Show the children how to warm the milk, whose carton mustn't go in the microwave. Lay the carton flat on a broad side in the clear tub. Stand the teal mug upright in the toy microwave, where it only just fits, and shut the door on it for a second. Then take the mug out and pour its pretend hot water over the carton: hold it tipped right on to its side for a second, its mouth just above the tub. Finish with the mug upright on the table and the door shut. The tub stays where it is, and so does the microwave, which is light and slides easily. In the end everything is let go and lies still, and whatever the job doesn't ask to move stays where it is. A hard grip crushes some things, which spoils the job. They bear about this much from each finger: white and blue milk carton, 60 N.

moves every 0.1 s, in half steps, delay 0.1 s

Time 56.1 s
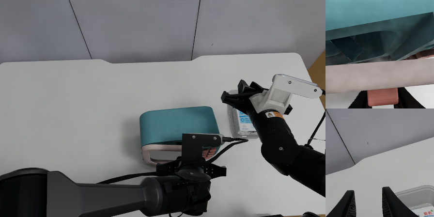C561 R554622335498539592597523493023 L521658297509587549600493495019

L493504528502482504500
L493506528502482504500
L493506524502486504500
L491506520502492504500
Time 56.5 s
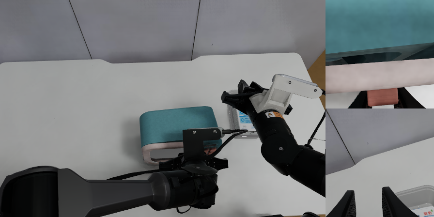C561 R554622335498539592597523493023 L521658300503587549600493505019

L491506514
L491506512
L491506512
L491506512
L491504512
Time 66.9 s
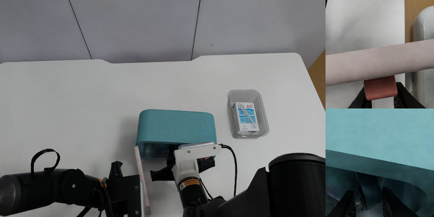C561 R509658306480553583597499524021 L486658269550587500511494401019

R484494497500486504479
R488492499500492504481
R494492500500498504485
R496492500500500504486
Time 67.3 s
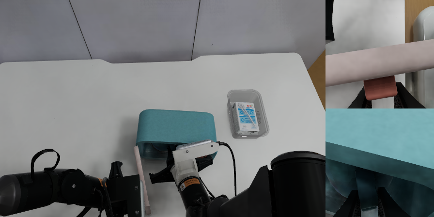C561 R508658305475553581595499530015 L486658269550587500511494401019

R498494500500500504486
R498494500
R498494500
R498494502
R498496502
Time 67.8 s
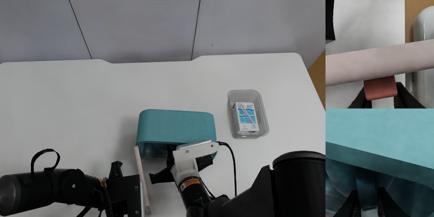C561 R508658305475553581595500530014 L486658269550587500511494401019

R498496502
R498496502
R498496502
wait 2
R500494498
R500490496
R503492480502498500490
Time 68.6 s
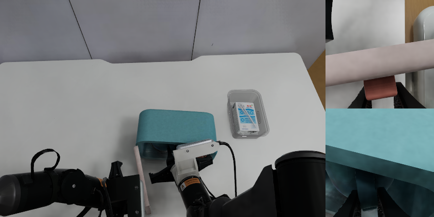C561 R507657305474553581595501530014 L486658269550587500511494401019

R508494466500494498490
R511498450500490498490
R515500445500488498490
R517502441500486498490
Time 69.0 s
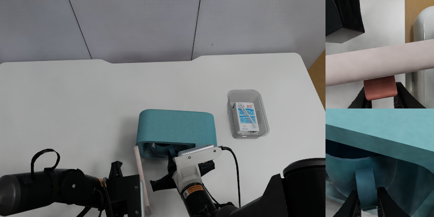C561 R508657300471553579594501534014 L486658269550587500511494401019

R519502439502484500490
R519500443502486500490
R517498451500488500490
R514498459500492500490
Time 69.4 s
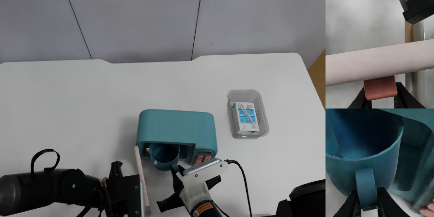C561 R510657288462553576590501545014 L486658269550587500511494401019

R514500469502494500490
R511500475
R511500481502498500490
R511500483
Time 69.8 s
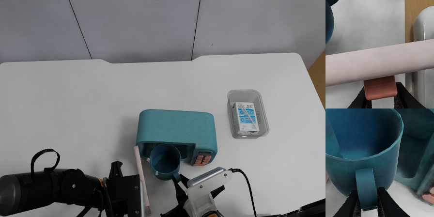C561 R510656283459553574588502548014 L486658269550587500511494401019

R511502485502498498490
R511500485
R511500485502498498490
R511500491
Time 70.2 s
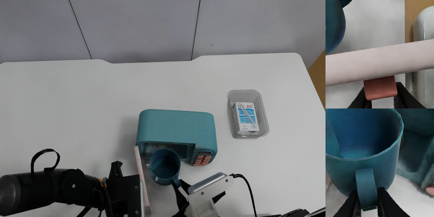C561 R510656280457553573587502550014 L486658269550587500511494401019

R510500497
R510500501
R508500500
R508500502
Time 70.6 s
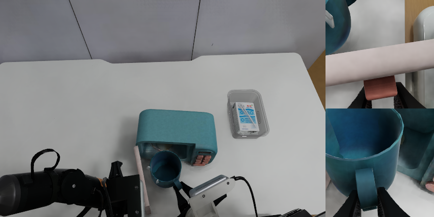C561 R511656279457553573587502550014 L486658269550587500511494401019

R506500502
R506500502
hold
hold
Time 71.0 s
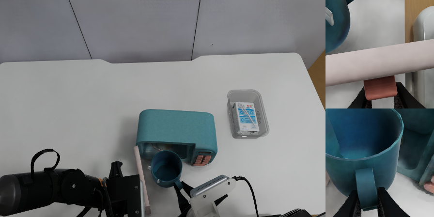C561 R512656280457552574587501549014 L486658269550587500511494401019

hold
hold
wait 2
R508488498498490498490
R518474497498482498490
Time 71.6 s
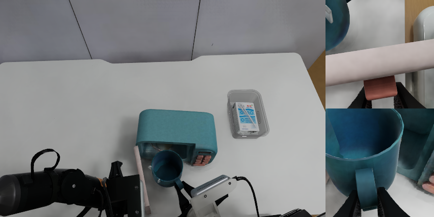C561 R512656280457552574587502549014 L486658269550587500511494401019

R522458493498472498490
R519452487496464498490
R516452493496464498490
R518454499496468498490
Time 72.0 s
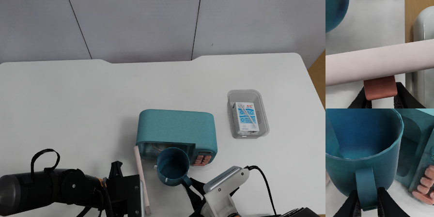C561 R517647280445553565578503563014 L486658269550587500511494401019

R524460505496474496490
R529466512496478494490
R526470509498476498490
R518472505500472502490
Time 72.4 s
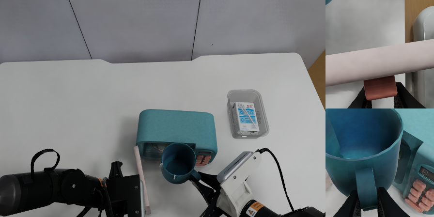C561 R522641282439554558571505570014 L486658269550587500511494401019

R502468498504472506490
R488464493509470511490
R480464491512472509490
R476464491514472507490
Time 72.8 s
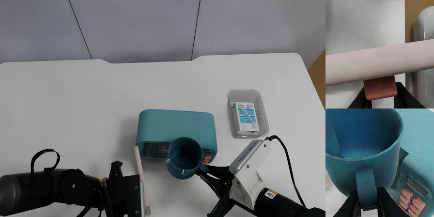C561 R524637284432551553564507576014 L486658269550587500511494401019

R474466491512472503490
R476464495508474500490
R480452499502476498490
R486444503500480496490
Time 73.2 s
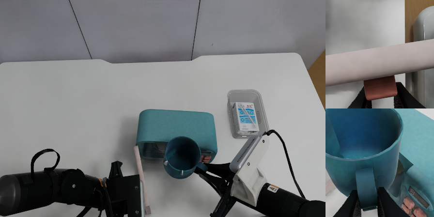C561 R523634285428549549558504581014 L486658269550587500511494401019

R502438504498488494490
R516436505498496492490
R537430518502514496490
R555430527504528498490
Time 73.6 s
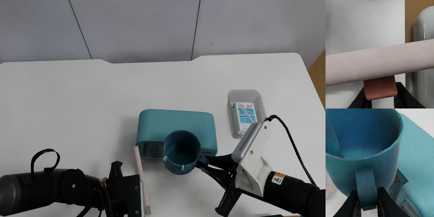C561 R525625287429553547556502583014 L486658269550587500511494401019

R560448543502540500490
R559468553500544500490
R553478565500546500490
R552478577502546500490
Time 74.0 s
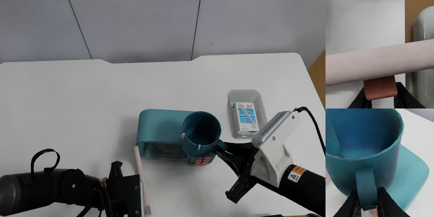C561 R535621294442554561574503567014 L486658269550587500511494401019

R537478564504536500490
R535478566506532500490
R536478572506532500490
R536476572506530500490
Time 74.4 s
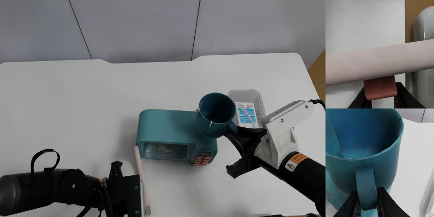C561 R540621303455555570585503553014 L486658269550587500511494401019

R544482572508532500490
R552490573508534498490
R556496571508534498490
R559510563508532498490
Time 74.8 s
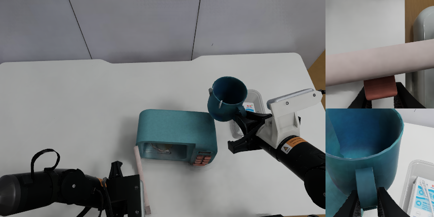C561 R549622315470555578594502534014 L486658269550587500511494401019

R557520553506528498490
R552526541504524500490
R544524532502520500490
R537520526504514498490
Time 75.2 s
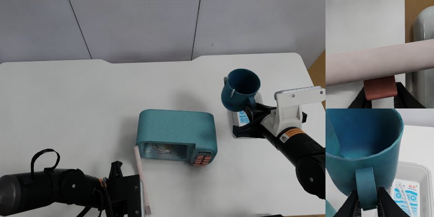C561 R557627322482554582598502519014 L486658269550587500511494401019

R529516522504510498490
R523512517504506498490
R519508515
R517504515502504500490
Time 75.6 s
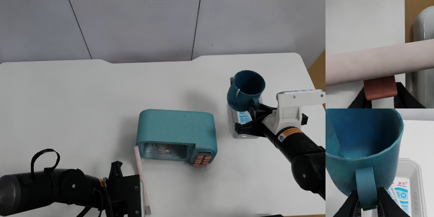C561 R561632324487554583599502515014 L486658269550587500511494401019

R515504513
R515506513502504498490
R515506511
R513504511
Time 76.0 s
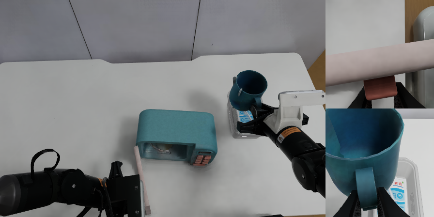C561 R563634326488554583599502513014 L486658269550587500511494401019

R510498509
R506494506
R506494506
R506494504
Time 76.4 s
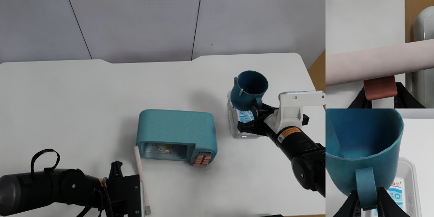C561 R563634326489554584599502512014 L486658269550587500511494401019

R506494504
R504494504
R502494504
R502494504
